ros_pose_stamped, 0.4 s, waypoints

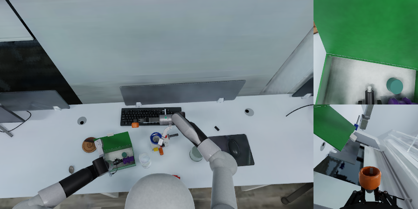R 522 114 260, 0 100 0, -37 0 93, 16. L 344 264 24, 28 -11 -95, 37 -90 21, 31. Camera 55 -5 1252, 50 0 -87, -4 -100 -2
right_pose: {position: {x: 0.5222, y: 0.1143, z: 0.2604}, orientation: {x: -0.133, y: 0.693, z: 0.695, w: 0.134}}
right_gripper: {position: 0.0165}
left_pose: {position: {x: 0.3439, y: 0.2643, z: 0.0240}, orientation: {x: 0.967, y: 0.202, z: 0.130, w: 0.082}}
left_gripper: {position: 0.0307}

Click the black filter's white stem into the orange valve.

right_pose: {position: {x: 0.5218, y: 0.1144, z: 0.2608}, orientation: {x: -0.134, y: 0.693, z: 0.696, w: 0.133}}
right_gripper: {position: 0.0000}
left_pose: {position: {x: 0.3438, y: 0.2628, z: 0.0192}, orientation: {x: 0.967, y: 0.203, z: 0.128, w: 0.083}}
left_gripper: {position: 0.0000}
